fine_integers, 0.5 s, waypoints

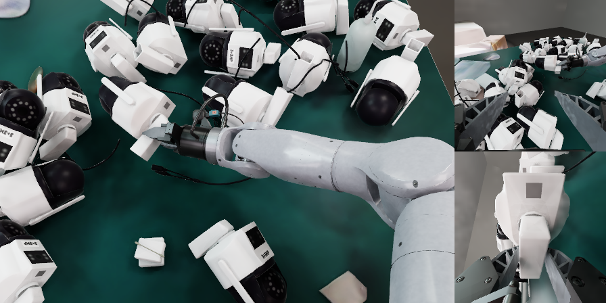R 497 93 106, 36 89 -28, 8 -32 -94, 31. L 262 403 312, 77 -31 -55, -39 -92 -3, 82. Camera 95 -36 816, 44 -5 -90, -11 -99 0
49667,9276,10599,-18604,1798,-4025,3104,26204,40257,31240,25759,-5362,13917,8249

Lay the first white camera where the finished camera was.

44518,3202,22344,-19512,-3479,-6528,0,26203,40257,31240,25759,-5362,13917,8260
